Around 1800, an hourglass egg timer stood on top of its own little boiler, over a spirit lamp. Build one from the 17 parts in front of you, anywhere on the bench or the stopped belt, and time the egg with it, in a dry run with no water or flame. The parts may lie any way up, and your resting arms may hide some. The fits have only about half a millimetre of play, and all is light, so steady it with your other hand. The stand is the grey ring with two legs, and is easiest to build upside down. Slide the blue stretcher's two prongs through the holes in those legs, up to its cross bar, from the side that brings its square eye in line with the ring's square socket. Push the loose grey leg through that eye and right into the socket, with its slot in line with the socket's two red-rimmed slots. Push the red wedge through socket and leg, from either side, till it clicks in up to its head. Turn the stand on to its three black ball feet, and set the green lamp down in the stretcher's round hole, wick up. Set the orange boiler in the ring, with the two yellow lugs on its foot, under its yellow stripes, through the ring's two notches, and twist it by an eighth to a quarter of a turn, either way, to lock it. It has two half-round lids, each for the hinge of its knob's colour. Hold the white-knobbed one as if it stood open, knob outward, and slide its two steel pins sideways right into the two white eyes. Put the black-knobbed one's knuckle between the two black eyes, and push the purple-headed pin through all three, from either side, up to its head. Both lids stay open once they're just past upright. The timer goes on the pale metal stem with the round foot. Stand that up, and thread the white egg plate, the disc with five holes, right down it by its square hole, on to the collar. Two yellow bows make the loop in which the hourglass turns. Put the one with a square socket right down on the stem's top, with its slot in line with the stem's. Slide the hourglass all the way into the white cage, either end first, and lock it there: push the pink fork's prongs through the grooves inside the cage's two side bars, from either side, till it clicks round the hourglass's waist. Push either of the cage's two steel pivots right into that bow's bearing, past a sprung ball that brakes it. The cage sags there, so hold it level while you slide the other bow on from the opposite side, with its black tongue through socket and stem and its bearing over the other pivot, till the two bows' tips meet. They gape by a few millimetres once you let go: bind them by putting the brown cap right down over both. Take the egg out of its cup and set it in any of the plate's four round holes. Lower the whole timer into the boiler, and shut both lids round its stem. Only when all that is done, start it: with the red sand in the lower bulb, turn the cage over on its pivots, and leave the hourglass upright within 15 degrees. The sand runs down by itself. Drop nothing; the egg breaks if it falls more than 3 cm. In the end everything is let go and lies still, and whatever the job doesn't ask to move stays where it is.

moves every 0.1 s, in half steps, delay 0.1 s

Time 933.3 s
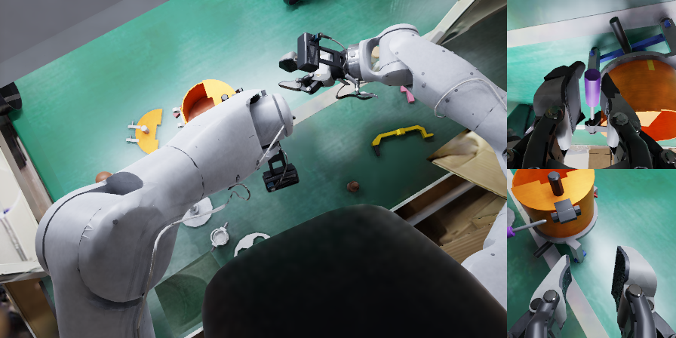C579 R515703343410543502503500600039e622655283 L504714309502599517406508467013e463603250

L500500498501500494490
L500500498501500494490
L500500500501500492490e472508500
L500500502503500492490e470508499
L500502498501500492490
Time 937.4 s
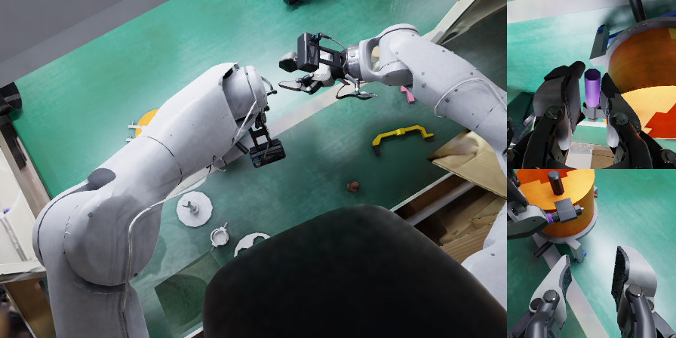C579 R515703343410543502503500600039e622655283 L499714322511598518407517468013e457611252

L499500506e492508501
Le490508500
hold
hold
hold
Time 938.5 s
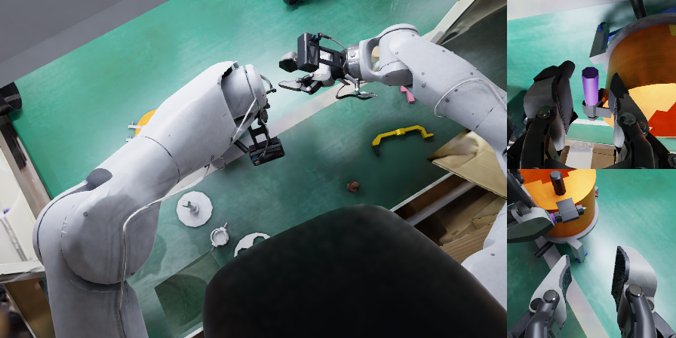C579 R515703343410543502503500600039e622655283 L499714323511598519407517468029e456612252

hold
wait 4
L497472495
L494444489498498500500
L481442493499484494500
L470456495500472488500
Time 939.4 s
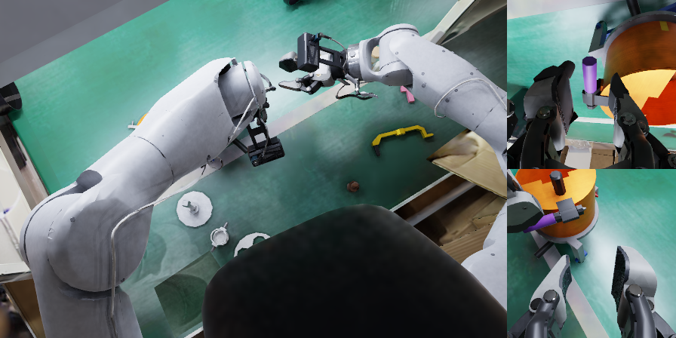C579 R515703343410543502503500600039e622655283 L498708321511598519408517466029e454608251

L464474494498466486500
L466480497499464484500
L466484497499464484500
L464486494497464483500e465486480
L466486495499464484500e471480479
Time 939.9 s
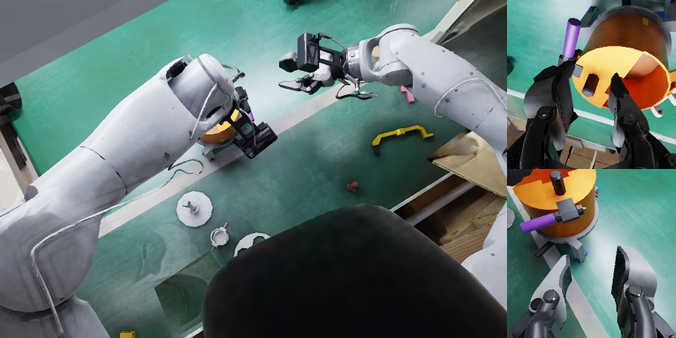C579 R515703343410543502503500600039e622655283 L489701320517596522426528439029e441606246

L458484499500464486500
L460486498498466486500
L462486498501466484500
L462488498501464484500
L460488498501464484500e470488473
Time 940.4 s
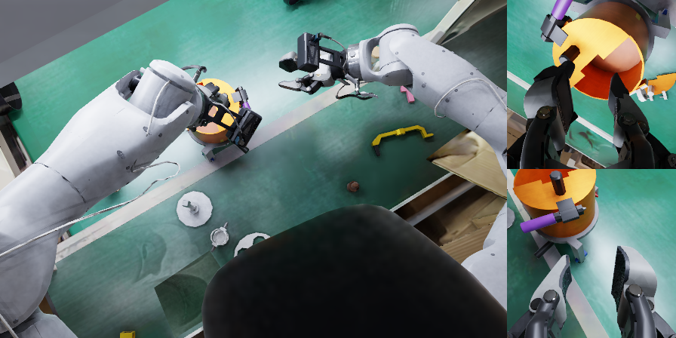C579 R515703343410543502503500600039e622655283 L479698320522593528454536419029e432603240

L462490498501466484500e472488473
L456494497500466486500
L458498497499464484505
L460500498499464484505
L460504498501464484505
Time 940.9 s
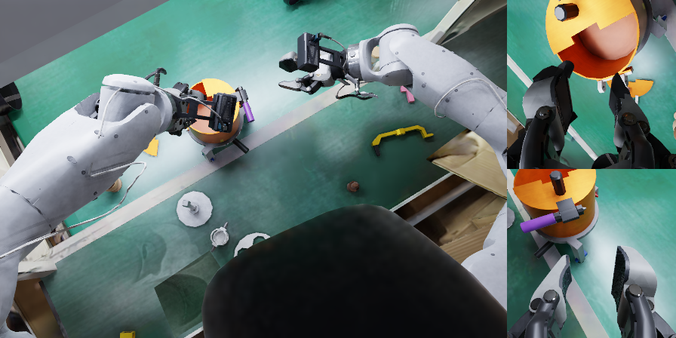C579 R515703343410543502503500600039e622655283 L469695320525590536488540409032e423603233

L460508496499464484500
L462514496497464483500
L464516498499464484500
L464520496498464486500e469530479
L464524496496464485500e471532481
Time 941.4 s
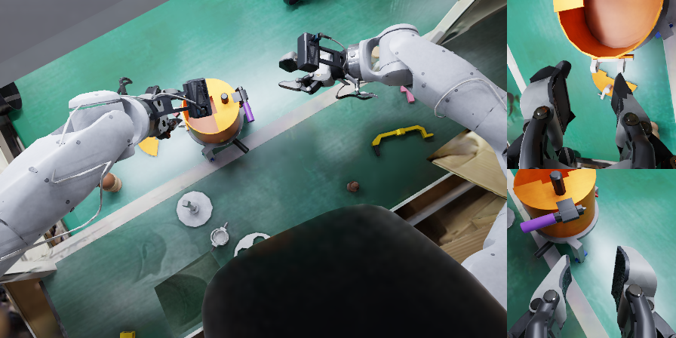C579 R515703343410543502503500600039e622655283 L459697320524586545523539411035e416606228

L470528497497466483500
L468530497496466485500
L468534497496464485500
L468538499498464486500
L468544497498464486500
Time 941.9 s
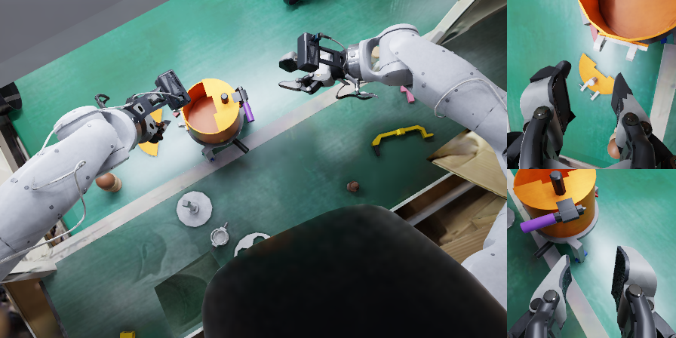C579 R515703343410543502503500600039e622655283 L450704320520584550556532423035e411613224

L470546497497464483500
L470550497497464483500e485548492
L465552501498464486500e485552492
L468558499499464484500
L467560501499464484500
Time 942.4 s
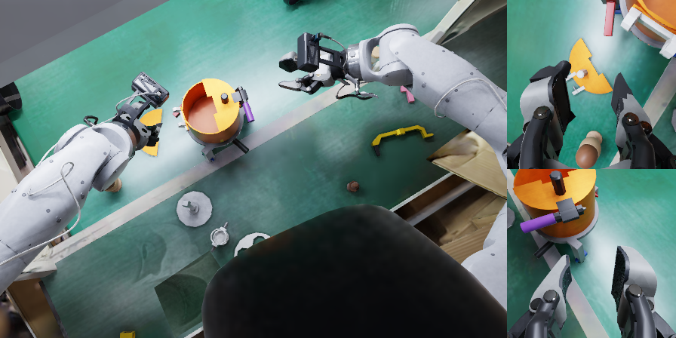C579 R515703343410543502503500600039e622655283 L442715321515582555581522446035e408622222

L465566501499462484500
L464568500501464484500
L468568499501468484500
L472560500500472486500
L478550501500478490500
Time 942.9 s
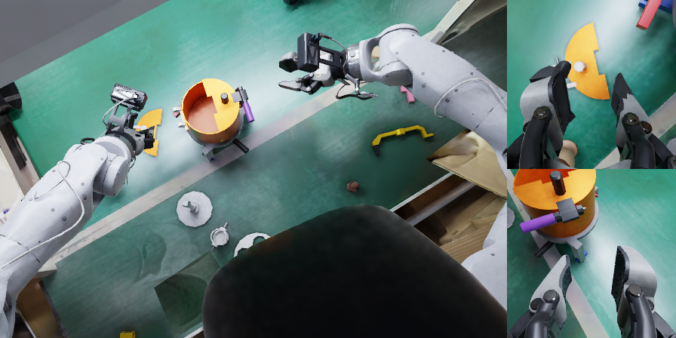C579 R515703343410543502503500600039e622655283 L434730321508580559596509474035e407634222

L484540501501482492500e503540494
L488532502501486492500e501536492
L490528498501488492500
L488522500501490496500
L490518498501492496500
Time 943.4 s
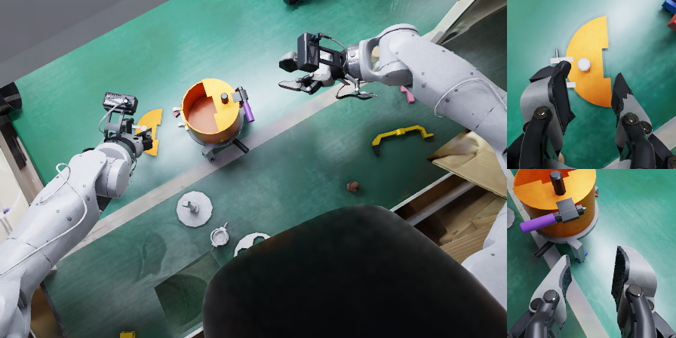C579 R515703343410543502503500600039e622655283 L430738322506579561599503487035e408641221

L494514501501494496500
L494514501500494498500
L496514501500494498500
L496514499501494496500
L496512499
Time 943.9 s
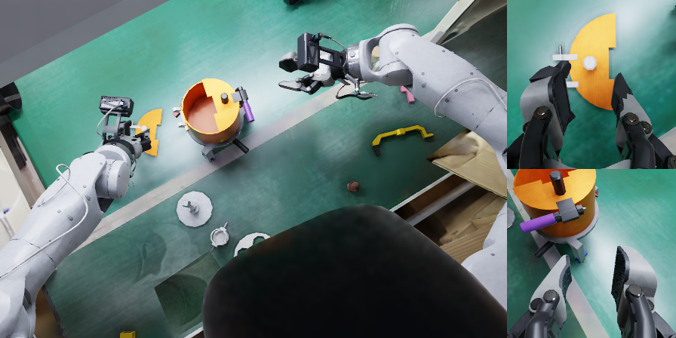C579 R515703343410543502503500600039e622655283 L428741322505578562600500492035e408644221

L498506500
hold
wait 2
R487492492499514496500
R474484484500526490500
R465478468498528488500
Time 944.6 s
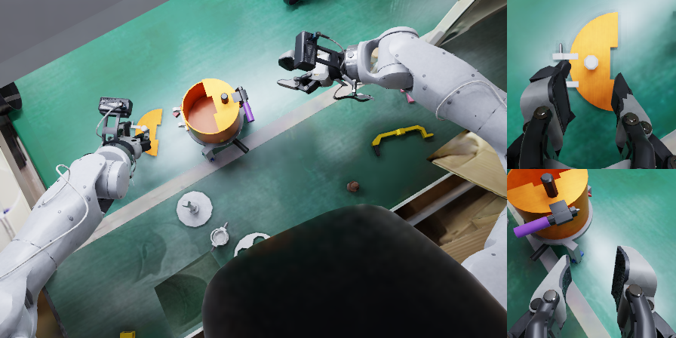C579 R514703343411545510511500599039e623654283 L428742322505578562600499493035e408645221

R462478470496528487500
R462480472494528489500
R460484473494528489500
R456488469493526491500
R452490468493526491500
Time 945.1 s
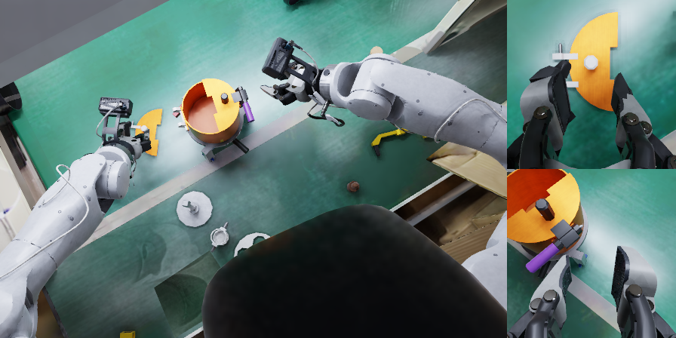C579 R506700338424557532540502592039e623653283 L428742322505578562600499493035e409645221

R451496466493528491500
R447498463495528491500
R449504464493524493500
R452502468495518495500
R463502476497514495500
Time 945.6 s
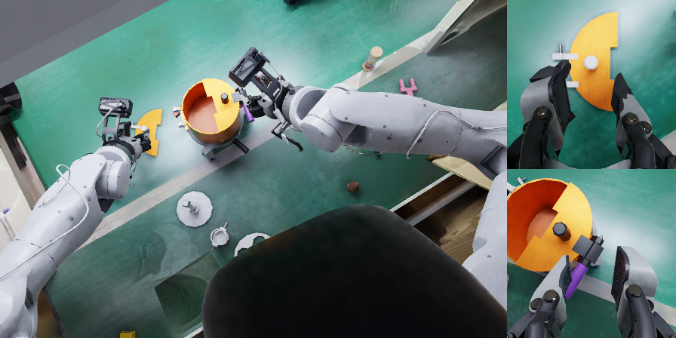C579 R497700333441565548564502577039e612657289 L428742322505578562600499493035e409645221

R475502482498506498500
R480502487496506497500e471518506
R485506492497510495500e469518505
R480504489496508497500
R481504489496508497500
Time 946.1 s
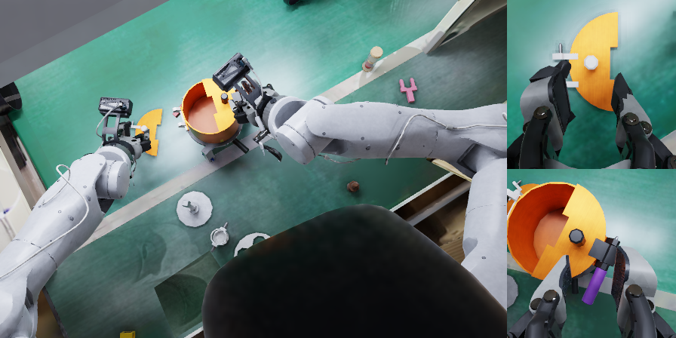C579 R492701330448568551571502570039e603660292 L428742322505578562600499493035e409645221

R483504491496508497500
R481504491496508497500
R487502494498506498500
R491500494e486514498
R496500497e495514495
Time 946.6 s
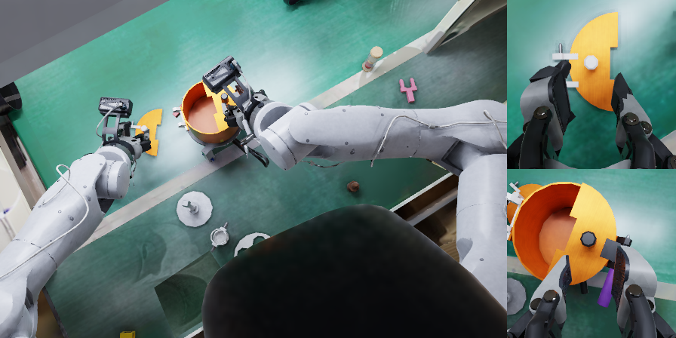C579 R489702328453571553576501565039e597661294 L428742322505578562600499493035e409645221

R496502497
hold
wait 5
R488514510500498498500 L500520510
R481526517 L501536518498500500500
R481528517502498498500 L502538514
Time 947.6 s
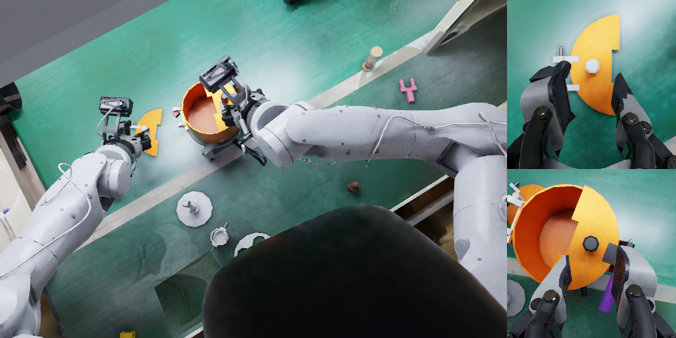C579 R487704329453571553575501566039e595663293 L428745323505578562600499493035e410646222

R488522510 L500528512
R493514507e489522492 L500524510
R495510505e491522491 L502520511
R494508501 L503516509
R496508501 L501514506
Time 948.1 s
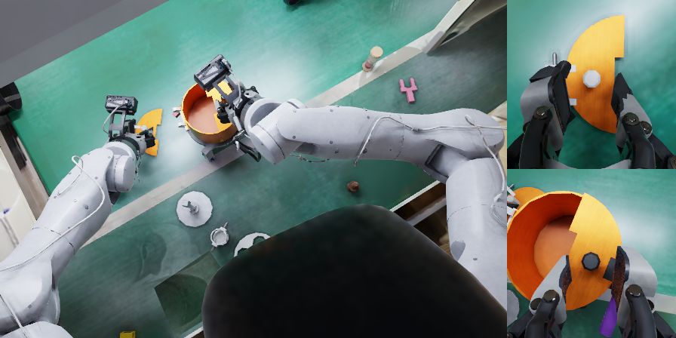C579 R484708332453571553575500567039e592667292 L428751326505579561600499494035e414651226

R498504502 L501510504
L501510504
Re497514493 L501510504
Re495518491 L501512504
L501508504
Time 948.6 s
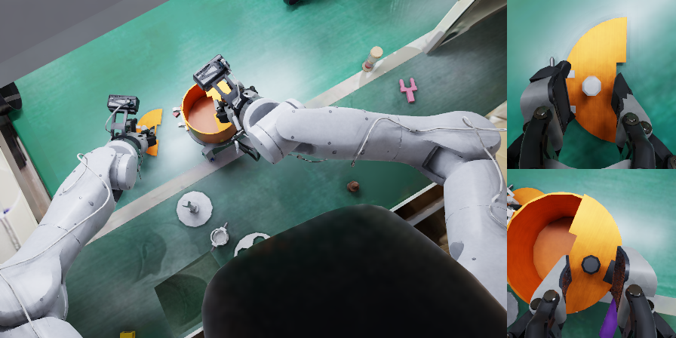C579 R484708332453571553575500567039e592668291 L428754328505579561600499494035e417653228

R500500500500500500470 L502502502500500500472
R500500502500500500470 L500500500500500500472
R500500502500502500481 L500500500500500500483
R500500500500500500493 L500500500498500500492
R500500500500500500493 L500500498498500500492
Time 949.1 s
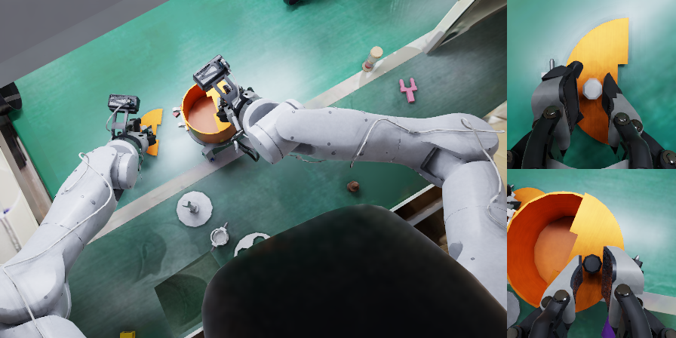C579 R484708332453571553575500566017e591669291 L428754328504579561600499494017e417654228

R500500500500500500493 L500500498500500500492
hold
hold
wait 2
L500472500
L502444500500500498490
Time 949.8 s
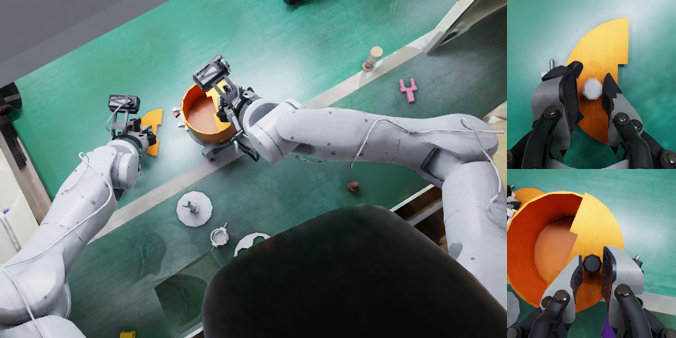C579 R484708332453571553575500566017e591669290 L429754328504579561600499494017e416653228

L508414503504496485490
L512404500507492471490
L515408496508492465490
L515414496510492465490e466490448
L519424495508490465490e472498449
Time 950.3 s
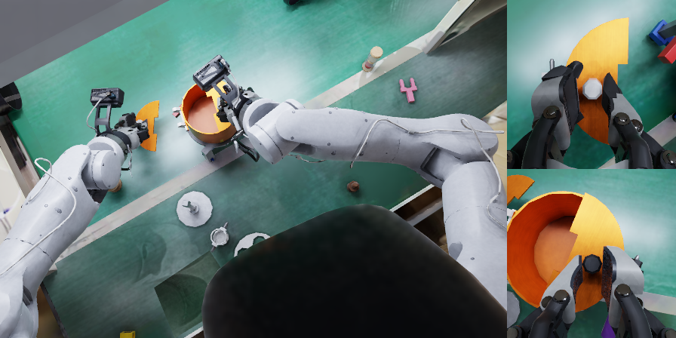C579 R484708332453571553575500566017e591669290 L431735326517575564598479498017e408645220

L522430491506490462490
L526438490506492462490
L524442490506490464490
L528448488506492464490
L530450491506492462490
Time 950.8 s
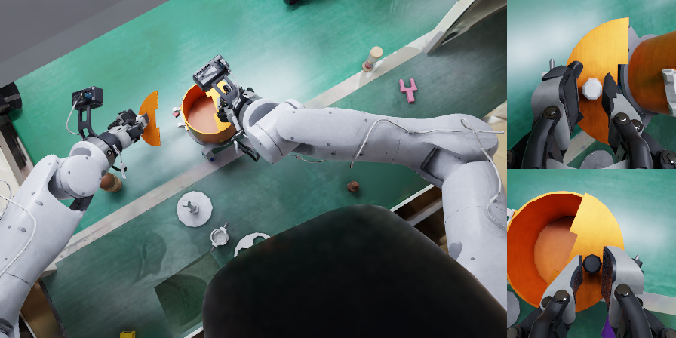C579 R484708332453571553575500566017e591669290 L437718324534563570586449505017e402644209

L526456490506492462490
L526458488506492464490
L526464488504492464490
L530464491504492464490e498522473
L530470491506490464490e500526474
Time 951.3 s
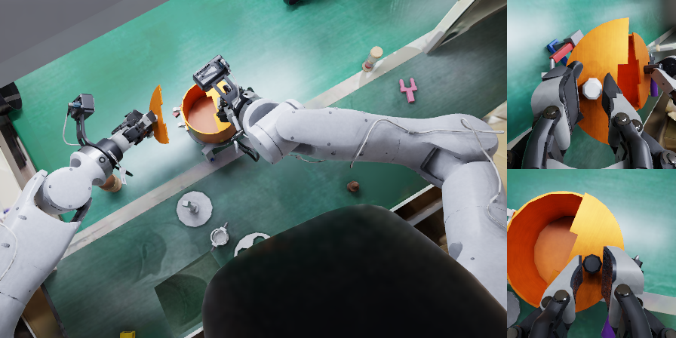C579 R484708332453571553575500566017e591669290 L445708321547547575563423508017e401646202

L530472489506490462490
L528482488503492466490
L523486494504492472490
L519490495503494478490
L511494496502496488490
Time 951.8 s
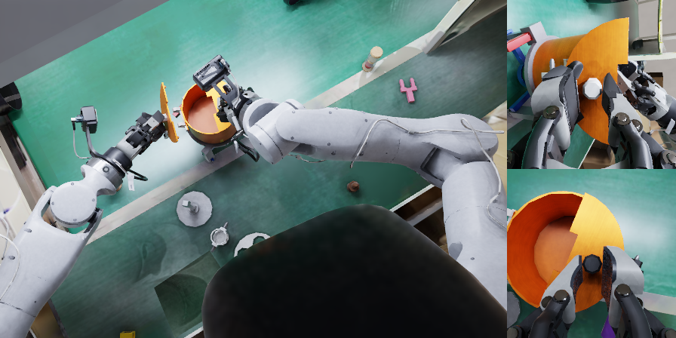C579 R484708332453571553575500566017e591669290 L451702319552529580538408508017e401651198

L511494498502496490490
L510492500502496488490
L512492498502496486490
L514492498504496486490
L517492497502498486490
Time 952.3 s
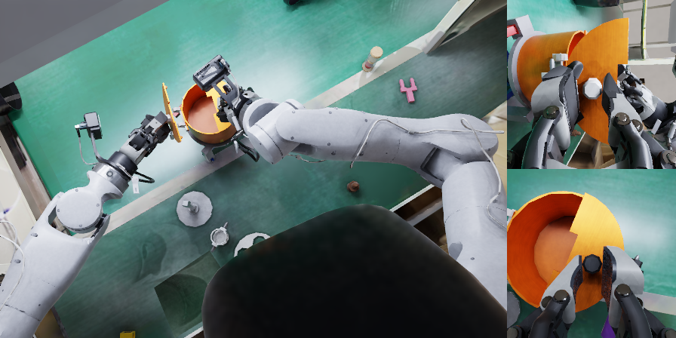C579 R484708332453571553575500566017e591669290 L453701318551522583528404508017e401653196

L514494498502498488490
L508494501503498494490
L506498501
L504496501
L504496501
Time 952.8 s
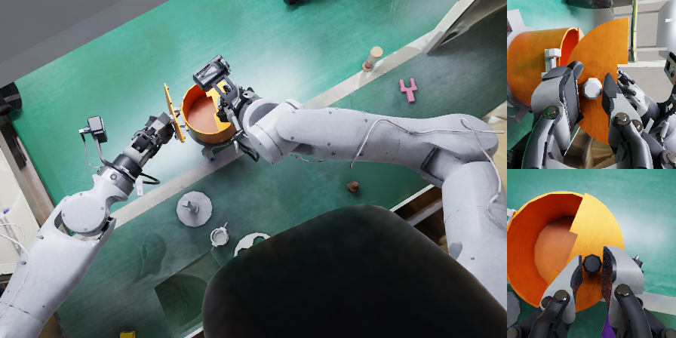C579 R484708332453571553575500566017e591669290 L455701317551519584522403508017e402654196

L502496502
hold
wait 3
L502502500
L504502501
L506504501
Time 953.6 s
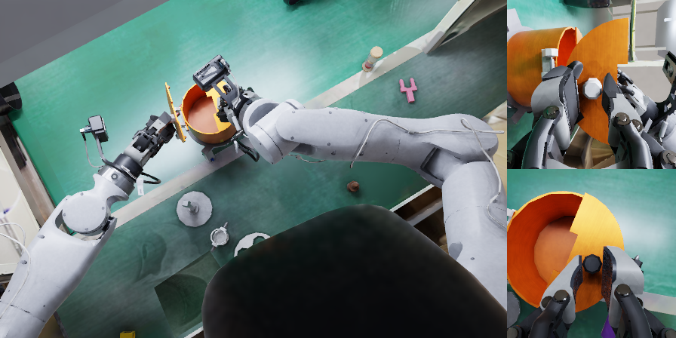C579 R484708332453571553575500566017e591669290 L456700318551518584522403507017e402654196

L506504501
L506506501
L506506501498500502490
L506506501
L506502501
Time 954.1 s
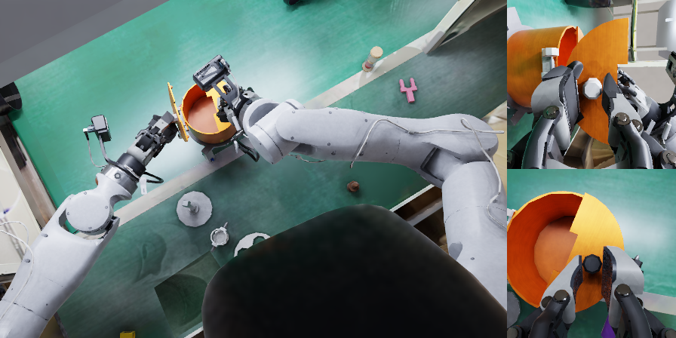C579 R484708332453571553575500566017e591669290 L457701318551519584522403508017e402655197

L508502501
L508502501
L505502507
L500502510
L496502510
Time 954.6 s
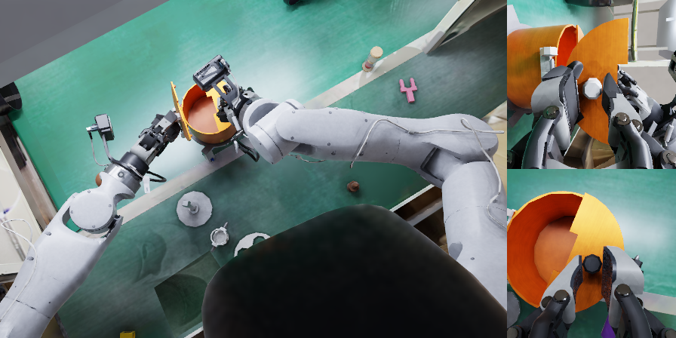C579 R484708332453571553575500566017e591669290 L458701319551519584522403508017e402655198

L496500512
L496500514
L496498514
L494500513
L494500513
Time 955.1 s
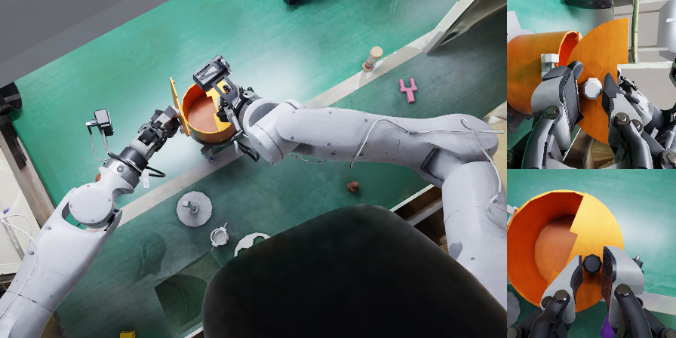C579 R484708332453571553575500566017e591669290 L457702322551519584523403508017e403656200

L494500511
L495500507
L497500504
L497500504
L497500504
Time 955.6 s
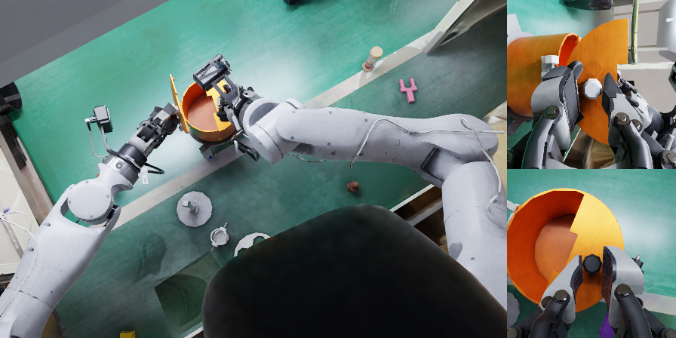C579 R484708333453571553575500566017e591669290 L457702323552519583523403508017e404656201

L497500504
L497500504
L497500504
L498500502
hold
L498500502500502502490
L498500502502504502490
L498500502502506500490
L497500504
L500500500
L500500500
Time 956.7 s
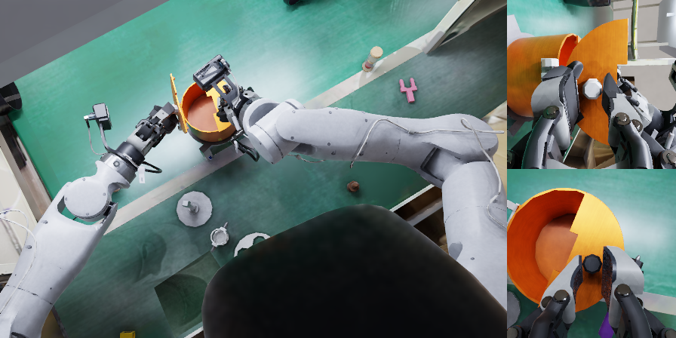C579 R484708332453571553575500566017e591669290 L457702324554518582523403506017e404656202

hold
hold
L500500502
L499500506
L496500510
L496500512
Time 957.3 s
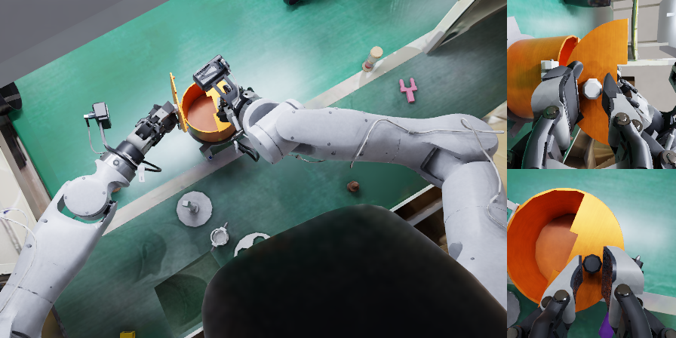C579 R484708332453571553575500566017e591669290 L456702324554518582523403506017e404656203

L497500508
hold
hold
hold
R504494501496500515490 L494500499504500485490
R506488501491500531490 L488502496509500469490
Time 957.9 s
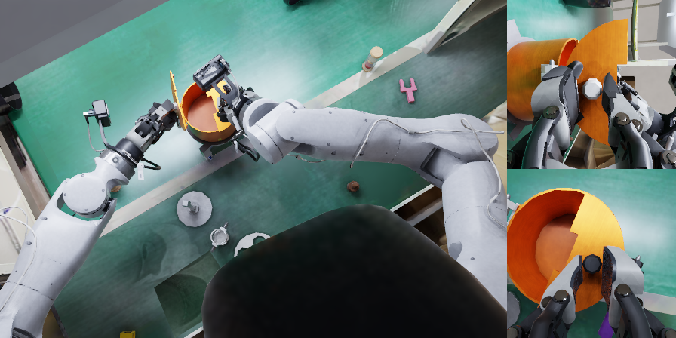C579 R484708332451570552575502566017e592670290 L456701325555517582521402505017e405657204

R510486502488500537490 L489506494512500465490
R514486502488500537490 L490506496512502465490
R515488504488500537490 L490508496510502463490
R515490504488502537490e540538450 L490508496510500463490
R515490504488502537490e534536449 L490510496510500463490
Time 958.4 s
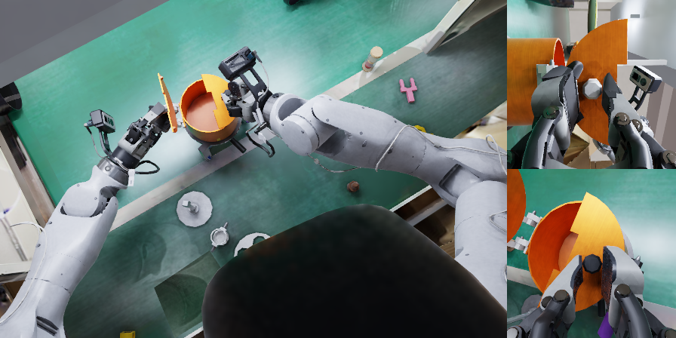C579 R485705333431556546568532566017e604678280 L452702324557491582490401496017e411667205

R515492504488502539490 L490510496510500463490
R517492505488500537490 L492510499512500465490
R519494505488500537490 L494510499512500465490e568558519
R519494507488502537490 L498506500505500479490e545540509
R519496507488502537490 L500502500502498490490
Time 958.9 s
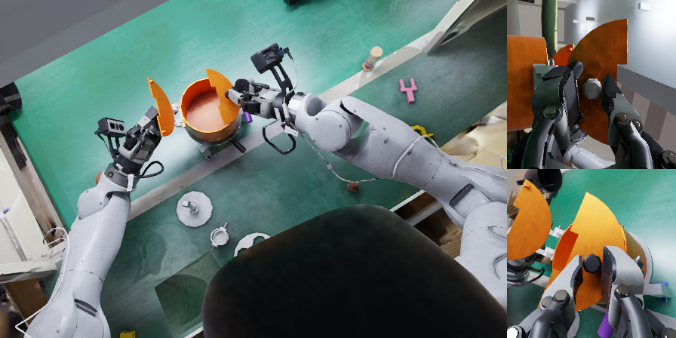C579 R488702333415533541552559561017e611685269 L449704323551467580461409487017e422678209

R517498505488500537490
R517498507486500536490
R517500507486500536490
R517500507488502537490
R517502507488502537490
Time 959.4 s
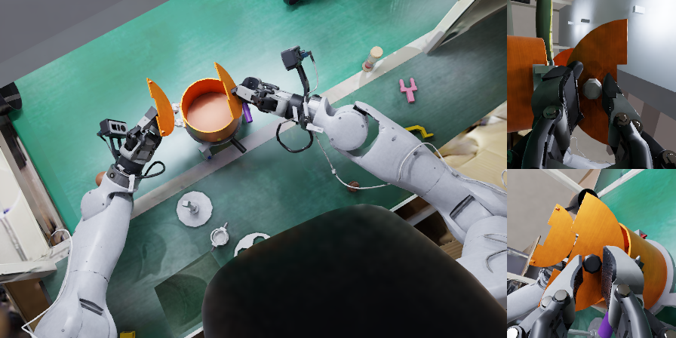C579 R492701335408507538528579554017e612689262 L449704323550466580459410487017e424680209

R517502507488500537490
R517504507488500537490e472528473
R515504506488502537490e468528475
R515504508486502538490
R515506506486500536490
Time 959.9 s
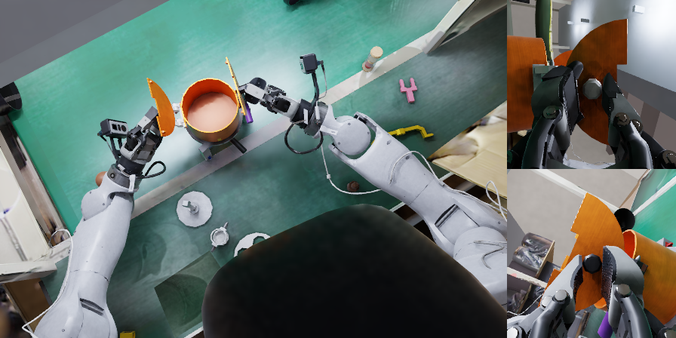C579 R497701336410480539499589545017e607694256 L450704323550466580459410487017e424680209

R513508506489500533490
R509508506491500529490
R505506507492500523490
R505506507492500523490
R507506505492500525490e453516489
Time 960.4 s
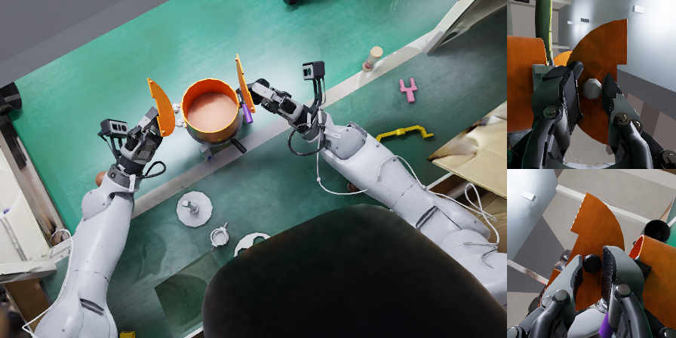C579 R500702337418460541474589537017e599698255 L450704323550465580458410487017e424680209

R505506505492502523490e454516485 Le507508495
R503504505496502514490 Le507508495
hold
hold
hold
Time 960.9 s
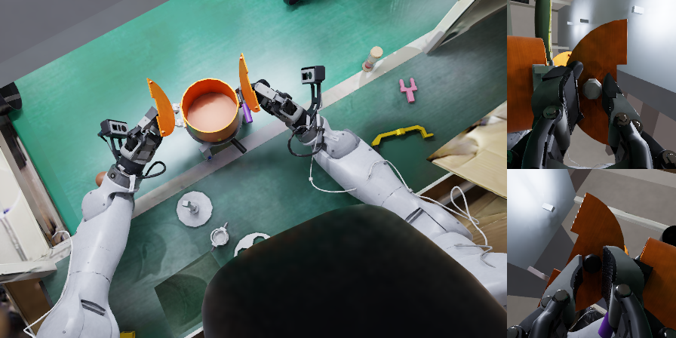C579 R501703337424451542464587534017e592700253 L449704323549465580458410487017e425681209

hold
hold
hold
hold
R500500500500500500519 L500502500500500500520
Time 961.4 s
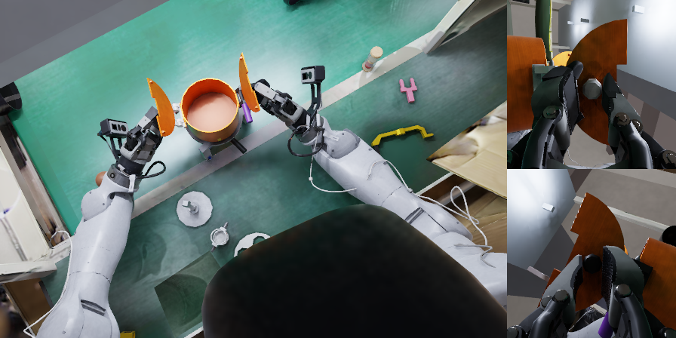C579 R501703337424451542464587534017e592700253 L450704323550465580459410487017e425681209

R500500500500500500519 L500502500500500500520
R500500500500500500515 L498502500500500500515
L496502499
hold
hold
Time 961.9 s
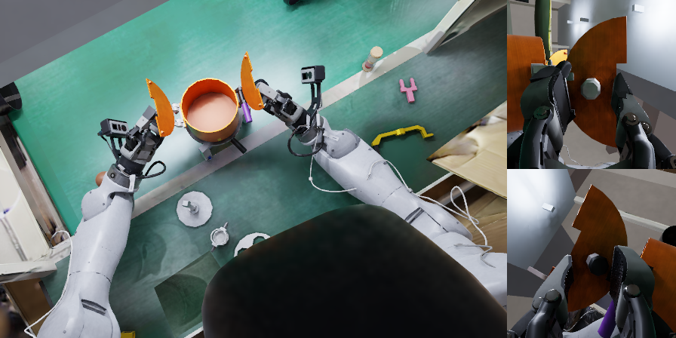C579 R501703337424451542464587534035e593700253 L450704323550465579458410487035e425681209

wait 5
R518510489 L498504500
R536522479 L494506499
R553530484499504492500 L489508494
R558526493499508484500e539504456 L487508490
R558514505502514474500e544500450 L480516473
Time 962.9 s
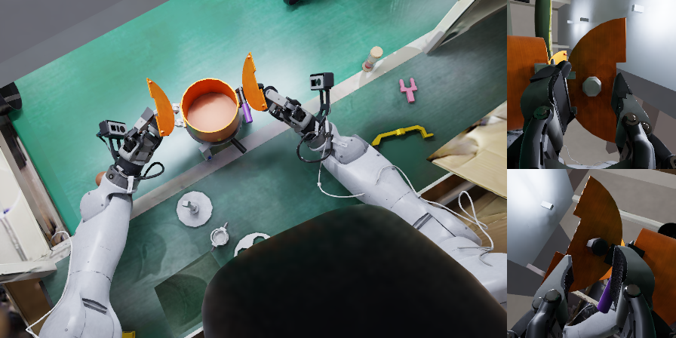C579 R507707334422454543467588534035e598700250 L448705323550465579458410486035e425681208

R556504517503518470500 L472522457
R550498518503518470500 L480502446
R544498515502516474500 L498474439498502502500
R533500509501512480500 L507468444
R535502512502514476500 L515494458494514511500e474486457
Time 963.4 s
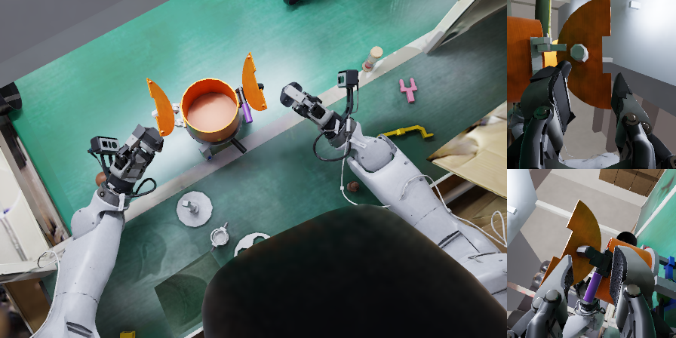C579 R519709338420473554495593538035e609698241 L445704312550466580459410487035e419680199

R540504514503520470500 L522514465489524520500e481484481
R545504513505522468500e529488468 L514520474488524524500
R543504511503522470500e523490467 L513522480488526526500
R545506513502524472506 L519522483484524526500
R545506513504524472506 L517524484481520527500
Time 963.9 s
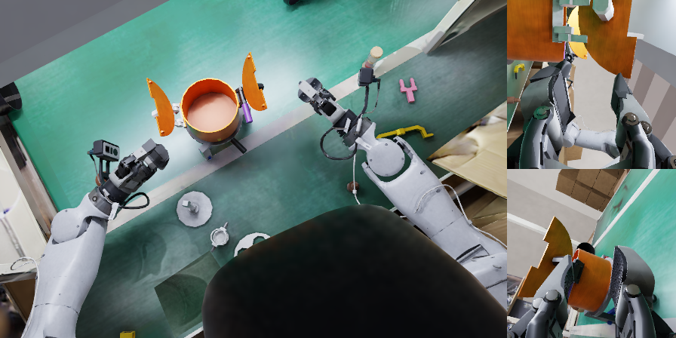C579 R529711343428493569527589537036e616696235 L450708304570485570475403505035e413674195

R544508515503524470507 L521522483481520527500
R546508515503524470500 L521520483481520527500
R548506516502524472505 L523518483481518527500
R550510518502524472500 L525516486480514527500
R551510520502524472500 L527512486478510527500
